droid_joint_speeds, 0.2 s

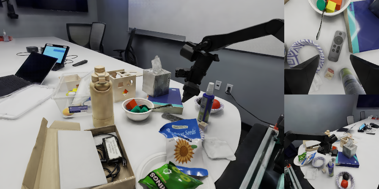R joints -6 104 82 -55 -11 -33, 391 -8 136, 25 16 -96, 48 -88 -2, 65. Camera 77 581 445, 63 -65 -43, -70 -71 4

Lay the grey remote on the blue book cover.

[-0.06, 0.17, -0.52, 0.72, -0.02, -0.02, 0.23]
